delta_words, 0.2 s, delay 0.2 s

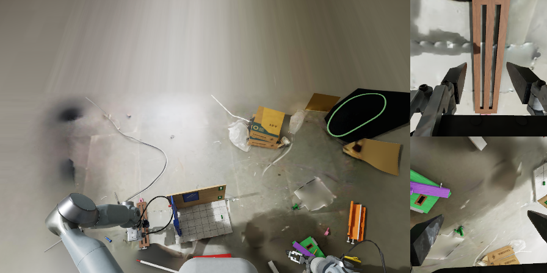R 377 1352 175, -23 89 40, -92 -33 19, 101. L -347 1495 318, -1 100 6, -98 0 -20, 51. Camera 1564, -1 87 50, 100 2 0

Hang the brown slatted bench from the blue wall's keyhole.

R right 0 tipaway 0 L left 2 up 1 away 52 tipaway 6 tipleft 1
